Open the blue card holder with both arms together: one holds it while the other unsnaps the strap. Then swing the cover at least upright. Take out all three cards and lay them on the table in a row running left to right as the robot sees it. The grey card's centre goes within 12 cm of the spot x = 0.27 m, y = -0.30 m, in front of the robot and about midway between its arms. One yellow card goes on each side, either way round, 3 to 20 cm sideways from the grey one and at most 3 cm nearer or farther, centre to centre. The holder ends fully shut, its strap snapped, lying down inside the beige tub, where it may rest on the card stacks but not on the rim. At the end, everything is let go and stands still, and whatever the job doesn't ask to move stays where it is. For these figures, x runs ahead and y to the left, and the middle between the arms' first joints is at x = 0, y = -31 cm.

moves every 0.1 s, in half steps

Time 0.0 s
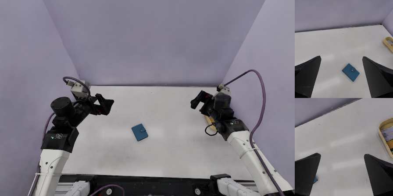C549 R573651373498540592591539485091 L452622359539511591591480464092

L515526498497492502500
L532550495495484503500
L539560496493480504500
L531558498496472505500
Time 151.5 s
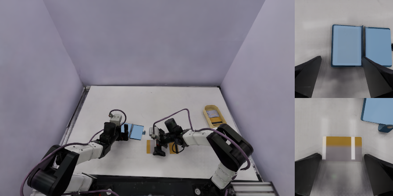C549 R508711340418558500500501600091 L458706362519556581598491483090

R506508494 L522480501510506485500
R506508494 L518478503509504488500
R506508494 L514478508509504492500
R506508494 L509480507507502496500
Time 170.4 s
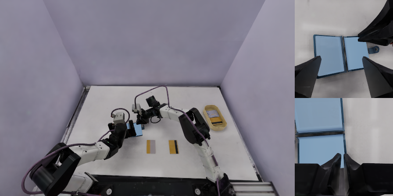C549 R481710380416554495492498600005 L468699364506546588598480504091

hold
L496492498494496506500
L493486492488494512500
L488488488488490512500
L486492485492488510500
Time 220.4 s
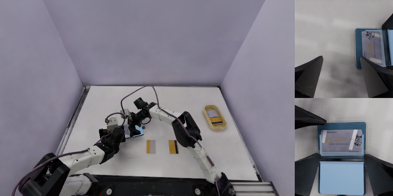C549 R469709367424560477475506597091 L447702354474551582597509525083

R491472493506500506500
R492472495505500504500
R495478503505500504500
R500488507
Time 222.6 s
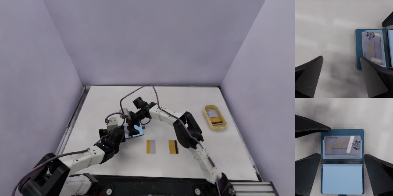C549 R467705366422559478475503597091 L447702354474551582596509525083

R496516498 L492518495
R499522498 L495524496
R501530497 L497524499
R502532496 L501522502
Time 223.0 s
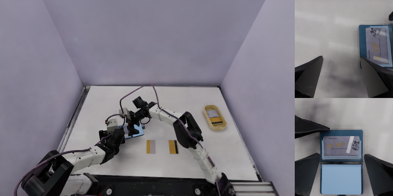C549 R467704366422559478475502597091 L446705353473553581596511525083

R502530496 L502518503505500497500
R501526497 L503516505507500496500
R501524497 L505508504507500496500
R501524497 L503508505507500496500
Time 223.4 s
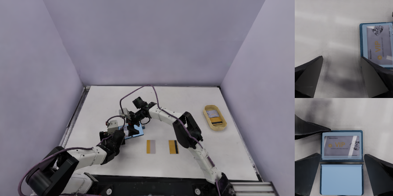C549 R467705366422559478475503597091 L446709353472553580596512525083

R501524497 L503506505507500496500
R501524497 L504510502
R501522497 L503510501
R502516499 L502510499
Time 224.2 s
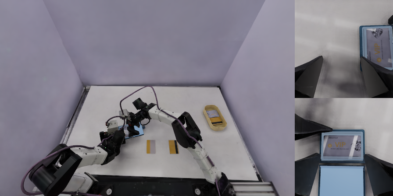C549 R467708366423559477475503597091 L446709354472550582596510527083

L501508495
L501508495
L501508495
L501508495
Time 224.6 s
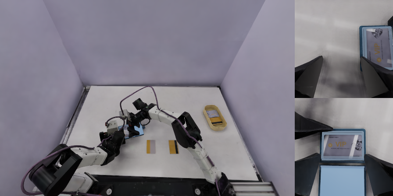C549 R467708366423559477474504597091 L446709354472549582596508527083

L501508495
L501508495
L501508495
L501508495
L501506495
L502506496
L501506495
L500506496
L500506496
L500506496
L500506496
L500506496
L501504497
L501504497
L501504497
L501504497
L501504497
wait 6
R499504498 L499504498
R499508498 L496504498
R499514498 L496504498
R499518498 L498504497
R499522498 L499504498
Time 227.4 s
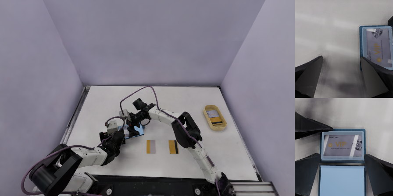C549 R467709366423560477474504597091 L446709354472549583596508527083

R499524498 L498504497
R499524498 L498504497
R499522498 L498504497
R499520498 L498504497
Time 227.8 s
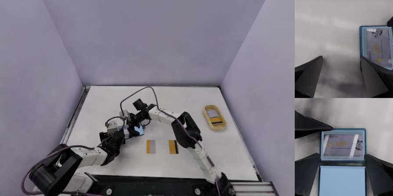C549 R467709366423559477474503597091 L446709354472549583596508527083

R499520498 L499504498
R499520498 L499504498
R499520498 L498504497
R501518497 L499504498
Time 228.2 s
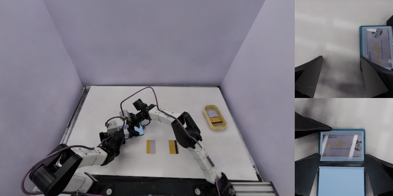C549 R467710366422559478474502597091 L446709354472549583596508527083

R502518496 L498504497
R502516496 L498504497
R502516496 L498504497
R502516496 L499504498
R502514496 L498504497
R502514496 L499504498
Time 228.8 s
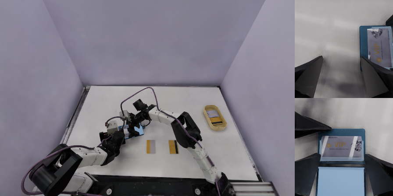C549 R467710366422559478474502597091 L446709354472549583596508527083

R502512496 L498504497
R502512496 L498504497
R502512496 L498504497
R502512496 L498504497
R502510496 L498504497
R505510497 L498504497
R505510497 L498504497
R505510497 L498504497
R503510498 L498504497
R505510497 L498504497
R505510497 L499504498
R505510497 L498504497
R503510498 L498504497
R503508498498500497495 L498504497
R503508498498500497495 L498504497
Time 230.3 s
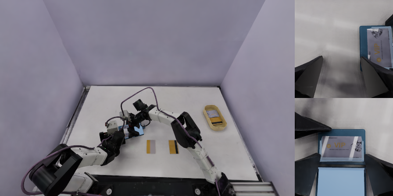C549 R467710366422558478474502597091 L446709354472549583596508527083

R503508498498500497490 L498504497
R504508495498500497492 L498504497
R504508495498500497492 L498504497
R505508497498500497492 L498504497
R505508497 L498504497
R504508495 L498504497
R504508495 L498504497
R504508495 L498504497
R504508495 L498504497
R504508495 L498504497
R505508497 L498504497
R505508497 L498504497
R504508495 L498504497
R504508495 L498504497
R504508495 L498504497
R504508495 L498504497
R504508495 L498504497
R504508495 L498504497
R504508495 L498504497
R504508495 L498504497
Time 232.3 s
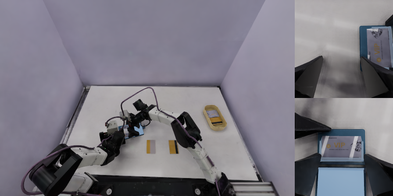C549 R467710366422558478474502597089 L446709354473549583596508527083

R503506498498500497514 L498504497
R502504499 L498504497
R500498500502500499500 L498504497
R499492503 L498504497
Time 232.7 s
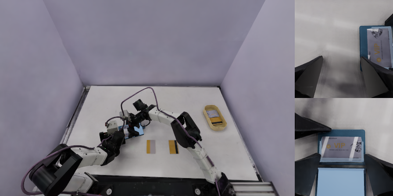C549 R466710366421558478474502597091 L446709354473549583596508527083

R499488503503500501500 L498504497
R499486503 L498504497
R500486500 L498504497
R501488497 L498504497
R501488497 L498504497
R501488497 L498504497
R501488497 L498504497
R501488497 L498504497
R501488497 L498504497
R501488497 L498504497
R501488497 L498504497
R501488497 L498504497
R501488497 L498504497
R501488497 L498504497
R501488497 L498504497
R502488499 L498504497
R501488497 L498504497
R501488497 L498504497
R502488499 L498504497
R498480501 L498504497
R494470506506500503500 L498504497
R494462506508500505500 L498504497
R492456507509500507500 L498504497
R493456504508500505500 L498504497
R492458502508500505500 L498504497
R496464500506500503500 L498504497
R500468500505500501500 L498504497
R502474499503500498500 L498504497
R505478497502500496500 L498504497
R507484496500500496500 L498504497
R508482498 L498504497
R505482497 L498504497
R505482497 L498504497
R505482497 L498504497
R505482497 L498504497
R505482497 L498504497
R505482497 L498504497
R505482497 L498504497
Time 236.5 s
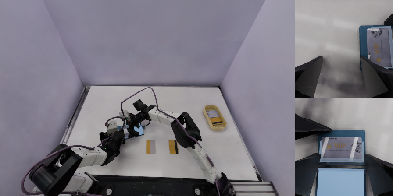C549 R466710366421558477474502597091 L446709354473549583596508527083

R506484499 L498504497
R506484499 L498504497
R503484498 L498504497
R502484499 L498504497
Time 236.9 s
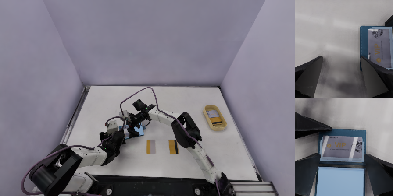C549 R467710366423559478474502597092 L446709354473549583596508527083

R500486500 L496504498
R497484499 L496504498
R496486500 L495504496
R496486500 L495504496
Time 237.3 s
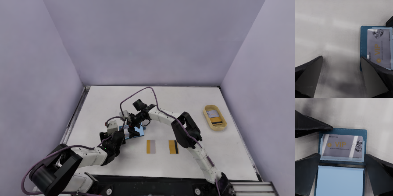C549 R468710366423560478474503597092 L446709354473550583596507527083

R494486501 L495504496
R494486501 L495504496
R494486501 L495504496
R494486501 L495504496
R494488501 L495504496
R494488501 L495504496
R494488501 L495504496
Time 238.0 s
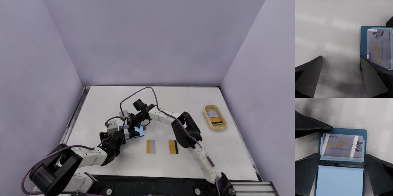C549 R468710365424560478475504597092 L446709354473550583596507527083

R494488501 L495504496
R494490501 L495504496
R496490500 L495504496
R496492500 L495504496
R496492500 L495504496
R493476504505500504500 L495504496
R493458509509500507500 L495504496
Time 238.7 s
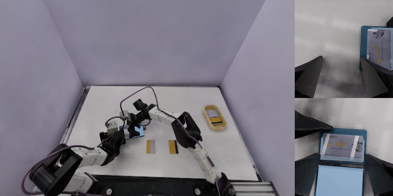C549 R468710365423560478475504597092 L446709354474550583596507526083

R492454510511500507500 L495504496
R492458514513502506500 L495504496
R494482517511504503500 L495504496
R496504516509504499500 L495504496
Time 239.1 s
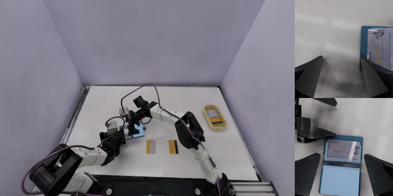C549 R467701365421556477474502596092 L446709354474550583596507526083

R496518516508504498500 L495504496
R497520518507504496500 L495504496
R499526514508508498500 L495504496
R500530512508512498500 L495504496
R502536511506516499500 L495502496
R501528513508516498500 L495504496
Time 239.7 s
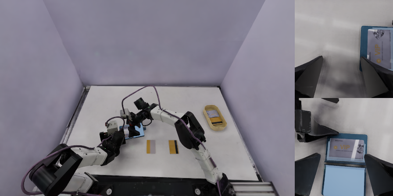C549 R468704363421556477476505597092 L446709354474550583596507526083

R496520521511514498500 L495504496
R492516526513510499500 L495504496
R494514525515508498500 L495504496
R497516523514508496500 L495504496
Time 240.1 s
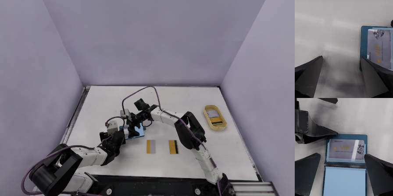C549 R467704363419555479477505597092 L446709354474550583596507526083

R499518522511508496500 L495502496
R501518521511508496500 L495502496
R501518521511508496500 L495502496
R501518521511508496500 L495502496
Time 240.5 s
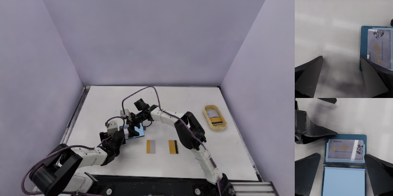C549 R467705364419556480478504598092 L446709354474550583596507526083

R501516518511506496500 L495504496
R499512514507506496500 L495502496
R499508510505504497500 L495504496
R500506504 L495502496
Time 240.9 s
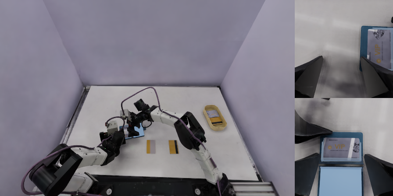C549 R467706366420558484481500598092 L446709354474550583596507526083

R500506500 L495502496
R501504497 L495502496
R501504497 L495502496
R501502497 L495502496
R501502497 L495502496
R501502497 L494502497
R501502497 L495504496
L495502496
L495502496
L495502496
R502510496497498499500 L495502496
R503518494496498498500 L495504496
R503522494494498497500 L495502496
R505528492494498497500 L495502496
R505532492492498495500 L495502496
R505536492492498495500 L494502497
R507540491491498493500 L494502497
R507544491491498493500 L495502496
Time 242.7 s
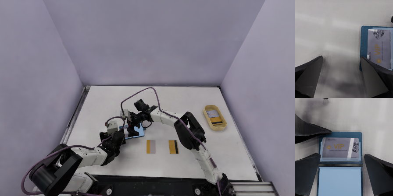C549 R467706366420558485481499598092 L446709354474550583596507526083

R507546491491498493500 L495502496
R507544491491498493500 L494502497
R507540491492498495500 L494502497
R505536492492498495500 L495502496
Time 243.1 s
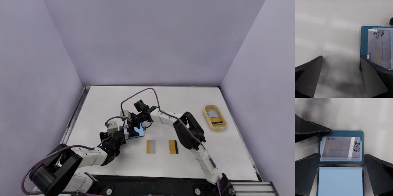C549 R468708366421559485481501598092 L446709354474550583596507526083

R505534492492498495500 L494502497
R505534492492498495500 L495504496
R505534492492498495500 L495502496
R505530492494498497500 L494502497
R503516494 L494504497
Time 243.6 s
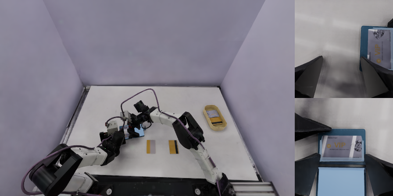C549 R468710365421559484481502598092 L446709354474550583596507526083

R504516495 L494502497
R504516495 L495502496
R504516495 L495502496
R504514495 L495502496
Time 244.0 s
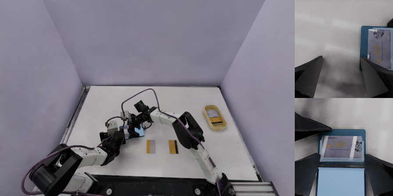C549 R468710365420558483481503598092 L446709354474550583596507526083

R504514495 L494502497
R504514495 L494502497
R504514495 L494504497
R504514495 L495504496
R502512496 L495502496
R502512496 L494502497
R502512496 L494502497
R504512495 L495502496
R504512495 L494502497
R503514498502498496500 L495504496
R503514498505496497500 L495502496
R503514498505496497500 L495502496
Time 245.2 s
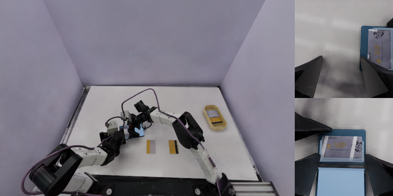C549 R468710365420558482480503598092 L446709354474550583596507526083

R503514498504496495500 L494504497
R505514497504498495494 L494504497
R503514498504498495494 L495502496
R505514497504498495495 L495502496
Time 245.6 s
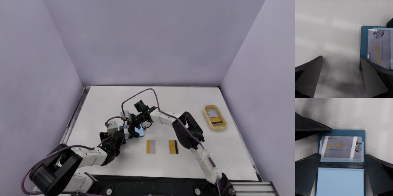C549 R468710365420558482480502598090 L446709354474550583596507526083

R505514497504498495500 L494502497
R505514497504498495500 L495504496
R505514497504498495500 L494502497
R505512497504498495507 L495502496
R505512497504498495500 L495502496
R505512497504498495500 L495502496
R503512498504498495500 L495502496
R503512498505498497500 L495502496
R503512498505498497500 L495502496
R503512498505498497500 L495504496
R503512498504498495500 L496504498
R504512500504498495500 L496504498
R503512498505498497500 L496504498
R503512498505498497500 L496504498
R503512498505498497500 L496504498
R503512498504498495500 L498504497
R503512498504498495500 L496502498
R503512498505498497500 L496502498
R498486504507500500509 L496504498
R493458509509500507500 L496504498
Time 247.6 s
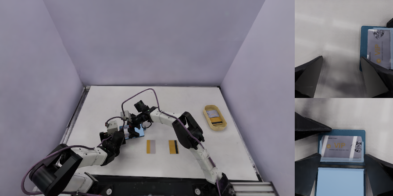C549 R468710365420558482480502598090 L446709354474550583596507526083

R492454510510500508500 L496504498
R490448511511500507500 L498502497
R492450510511500507500 L496502498
R493450509510500508500 L496504498
R492450510511500507500 L496504498
R492450510511500507500 L498502497
R496454505510502506506 L498502497
R500456500509504504500 L496504498
R501458497509504504500 L496504498
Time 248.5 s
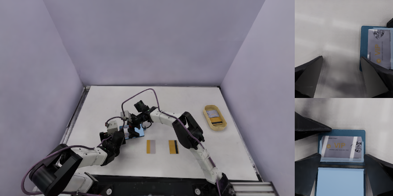C549 R468710365420558483480502598090 L446709354474549583596507526083

R501464497508504502500 L496504498
R501470497505504501500 L496504498
R501470497 L496504498
R501470497 L496504498
R501470497 L496504498
R501470497 L496504498
R501470497 L496504498
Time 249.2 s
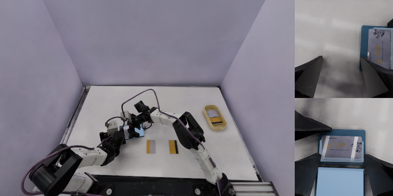C549 R468710365420558484480500598090 L447709354474549583596507526083

R501470497 L496504498
R500472500 L496504498
R498472501 L496504498
R496474500 L495504496
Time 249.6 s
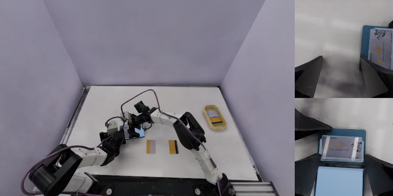C549 R469710365421560486481499598089 L447709354474549583596506526083

R496474500 L495504496
R494476501499500505500 L495504496
R494476501500498507500 L495504496
R490476503500498507500 L494504497
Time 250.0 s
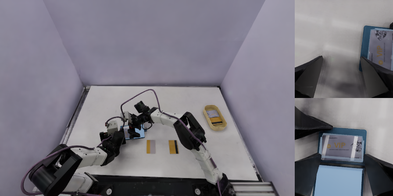C549 R469710365422561486482500598089 L447709354475550583596506526083

R490476503501498509500 L494504497
R490476503501498509500 L494504497
R490476503501498509500 L494504497
R490478503501498509500 L494504497
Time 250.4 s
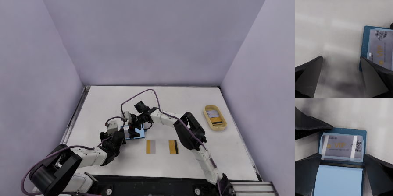C549 R469709365422561486483500598089 L447709354475550583596506526083

R490478503502498508500 L494504497
R490480503502496508500 L494504497
R490482503502496508500 L494504497
R490486503502496508500 L494504497
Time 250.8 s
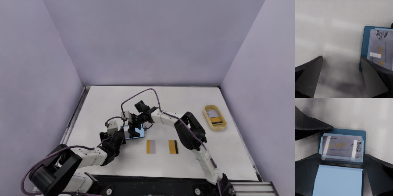C549 R469708365421560485482501598088 L447709354475550583596506526083

R490488503503498505500 L495504496
R490490503505498504500 L495504496
R490492503 L495504496
R497504511506502499514 L496504498
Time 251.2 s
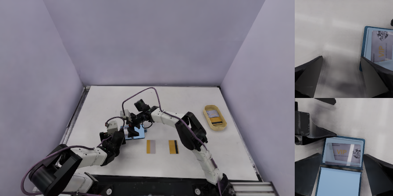C549 R467703363418555482478499598087 L447709354474550583596506526083

R506524515503506494500 L496504498
R514536512500508488496 L496504498
R516538511500508488495 L496504498
R515536510500508488500 L496502498
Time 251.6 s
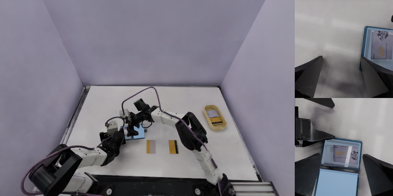C549 R466702364418555484479497598085 L447709354474550583596507526083

R514534508498506489500 L496502498
R512532505497504490500 L496502498
R510530501496502493500 L496502498
R510528497494502494500 L496502498
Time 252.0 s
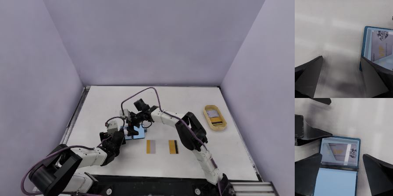C549 R467704365419557486481497598085 L447709354474550583596507526083

R507524496495500496500 L496502498
R506516494 L496502498
R503510494 L496502498
R503506494 L496502498
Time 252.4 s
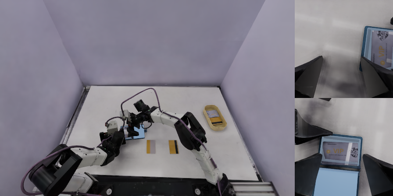C549 R467706365419558486481498598085 L447709354474550583596507526083

R502504496 L496502498
R502504496 L496502498
R502504496 L496502498
R501504495 L496502498
L496502498
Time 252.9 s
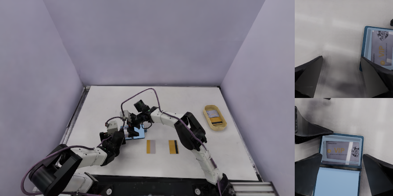C549 R467706364420558485481499598085 L447710354474550583596507526083

L496502498
L496502498
L496502498
R501500497500498500500 L496502498
R502504496 L496502498
R502508496499498498500 L496502498
R502512496 L496502498
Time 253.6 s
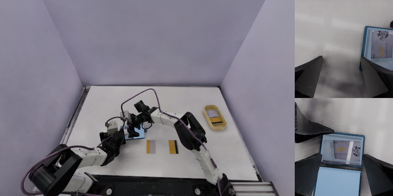C549 R468707364420558485481499598085 L447710354474550583596507526083

R501514497498498497500 L496502498
R502516496 L496502498
R502518496496500498500 L496502498
R502512499 L496502498
